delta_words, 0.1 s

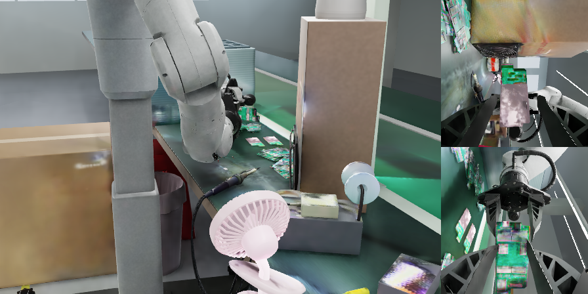R 46 318 1258, 31 2 95, 1 -100 1, 38. L 59 318 1300, 21 0 -98, 0 -100 0, 53. Camera 450, 0 31 95, 100 0 0

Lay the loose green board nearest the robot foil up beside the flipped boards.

R right 0 close 11 L right 0 tipaway 0 open 1
